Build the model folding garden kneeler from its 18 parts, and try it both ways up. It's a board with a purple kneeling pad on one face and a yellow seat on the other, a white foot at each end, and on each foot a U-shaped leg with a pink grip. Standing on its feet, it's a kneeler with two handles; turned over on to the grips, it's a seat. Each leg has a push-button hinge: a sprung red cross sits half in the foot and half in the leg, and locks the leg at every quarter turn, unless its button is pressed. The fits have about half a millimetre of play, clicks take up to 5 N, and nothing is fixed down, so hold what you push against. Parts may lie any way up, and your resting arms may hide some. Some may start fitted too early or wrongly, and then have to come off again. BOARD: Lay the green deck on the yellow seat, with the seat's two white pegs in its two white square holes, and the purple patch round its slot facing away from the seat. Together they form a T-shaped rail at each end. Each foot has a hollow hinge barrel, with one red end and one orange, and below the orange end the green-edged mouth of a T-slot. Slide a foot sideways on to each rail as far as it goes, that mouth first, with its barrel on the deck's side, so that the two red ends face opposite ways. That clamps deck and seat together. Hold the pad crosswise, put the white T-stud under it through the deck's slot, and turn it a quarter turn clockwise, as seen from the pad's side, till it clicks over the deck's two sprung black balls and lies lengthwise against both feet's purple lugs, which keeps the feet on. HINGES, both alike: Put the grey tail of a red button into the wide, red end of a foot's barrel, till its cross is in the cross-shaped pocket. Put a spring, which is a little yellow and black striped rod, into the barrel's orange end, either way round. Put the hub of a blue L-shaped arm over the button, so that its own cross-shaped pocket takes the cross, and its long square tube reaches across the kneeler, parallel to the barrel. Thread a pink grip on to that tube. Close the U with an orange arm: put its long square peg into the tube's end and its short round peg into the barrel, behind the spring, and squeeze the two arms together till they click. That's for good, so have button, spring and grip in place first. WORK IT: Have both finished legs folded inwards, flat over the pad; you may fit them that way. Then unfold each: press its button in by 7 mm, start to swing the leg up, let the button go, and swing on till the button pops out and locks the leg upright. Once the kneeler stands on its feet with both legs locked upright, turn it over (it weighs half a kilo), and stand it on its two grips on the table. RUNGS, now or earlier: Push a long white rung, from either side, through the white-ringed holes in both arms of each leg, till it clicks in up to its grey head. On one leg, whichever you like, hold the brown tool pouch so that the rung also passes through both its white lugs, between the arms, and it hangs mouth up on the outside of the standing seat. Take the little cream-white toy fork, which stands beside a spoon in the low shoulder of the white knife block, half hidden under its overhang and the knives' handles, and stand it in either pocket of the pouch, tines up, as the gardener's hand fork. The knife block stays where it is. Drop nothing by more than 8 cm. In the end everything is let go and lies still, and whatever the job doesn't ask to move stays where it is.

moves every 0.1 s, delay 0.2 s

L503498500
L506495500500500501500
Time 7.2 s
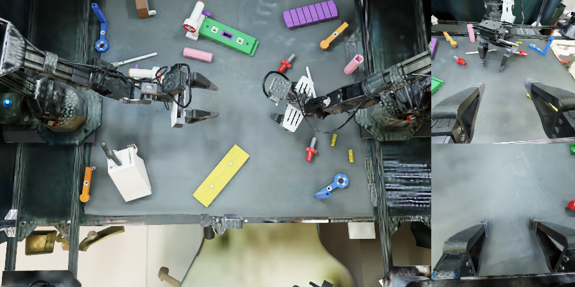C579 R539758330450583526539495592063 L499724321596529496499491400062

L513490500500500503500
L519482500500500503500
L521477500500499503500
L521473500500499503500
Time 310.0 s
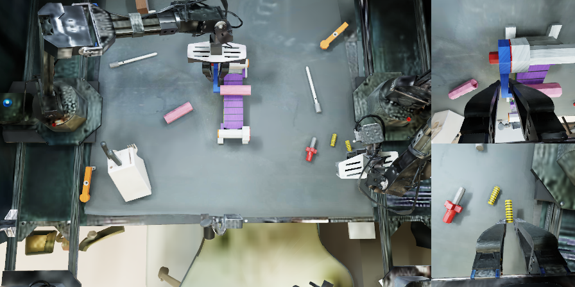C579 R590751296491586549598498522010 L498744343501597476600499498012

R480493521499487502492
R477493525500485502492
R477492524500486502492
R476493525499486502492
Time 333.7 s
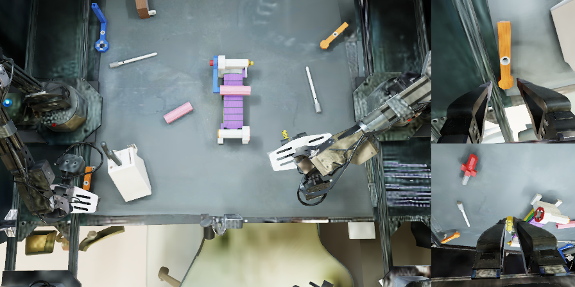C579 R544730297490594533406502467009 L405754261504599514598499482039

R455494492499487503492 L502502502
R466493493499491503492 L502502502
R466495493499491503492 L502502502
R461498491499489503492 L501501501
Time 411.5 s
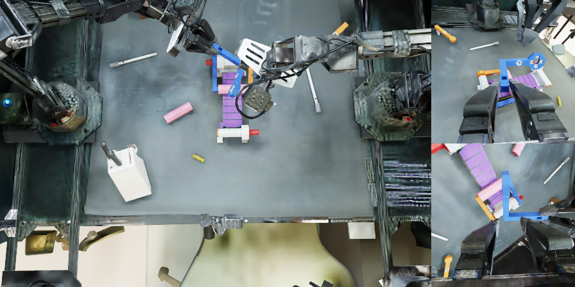C579 R517713338460590518417457535034 L499716353583542463470478407013

R494518504
R495516504
R495513504
R495510503
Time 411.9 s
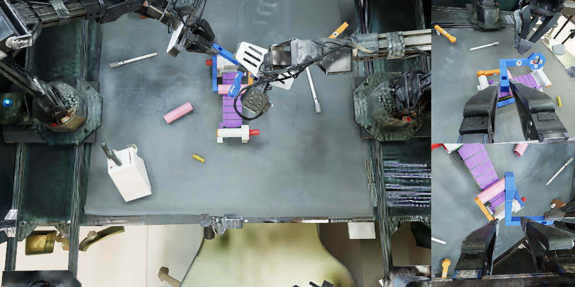C579 R516717339460590518417457534034 L499716353583542463470478407013

R495509503
R496508503
R497507502
R497506502
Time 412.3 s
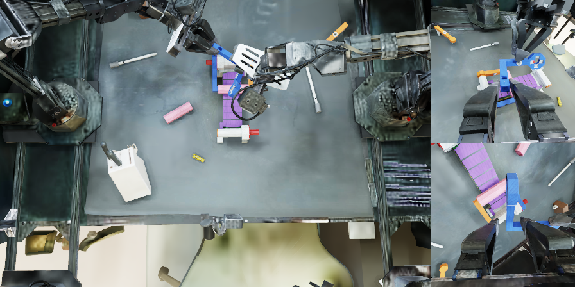C579 R515721340460590518417457534034 L499716353583542463470478407013

R496505501
R496506503
R498504502
R498502502
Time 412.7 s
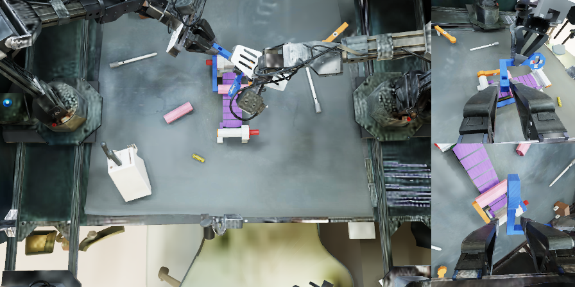C579 R514723340460590518416457534034 L499716353583542464470478407013

hold
hold
R499500501501500501467
R499500501501500501467
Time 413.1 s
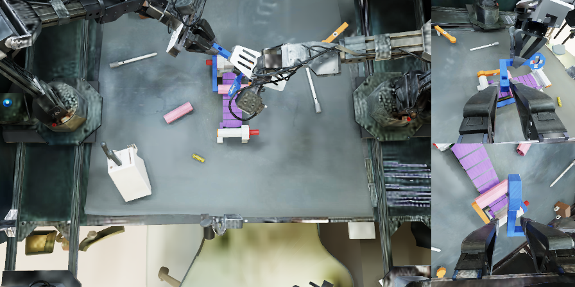C579 R514724340460590518416457534034 L499716353583542464470478407013

R499500500500500501480
R500501499500500500490
R500499499500501500490
R500499499500500501490
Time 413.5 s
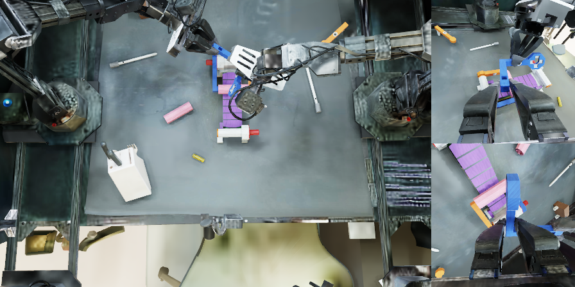C579 R513724341460590518417456533012 L499716353583542464470478407013

hold
hold
hold
hold
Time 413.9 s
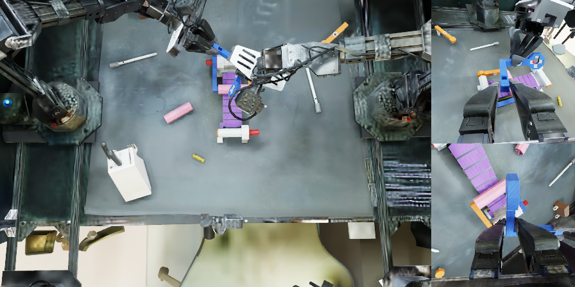C579 R513724341459590519417455534012 L499716353583542464470478407013

L500499500499500499514
L500499500500500499512
L500500499500500500509
R499498500 L499502501
R499498500
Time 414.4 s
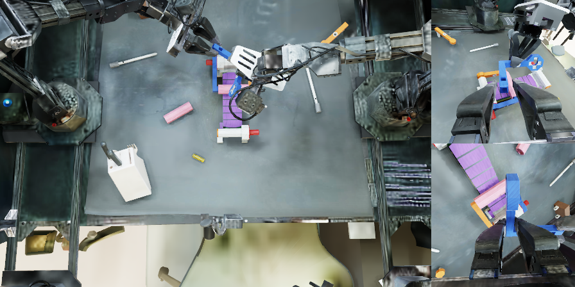C579 R514725341460590519417456534012 L499716353584541463470478407024

R499498500
R499498500
R499498500
hold
